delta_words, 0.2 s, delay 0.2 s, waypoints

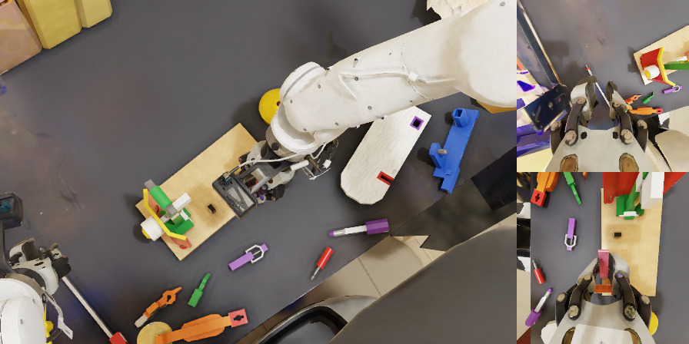R -23 942 215, -45 80 -39, -65 0 76, 16. L -311 824 101, -12 87 48, 97 0 24, 15. Camera 1001, 0 96 27, 100 0 0

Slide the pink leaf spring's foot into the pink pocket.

R left 3 down 7 away 1 tipaway 0 close 16 L up 1 tipaway 0 open 1
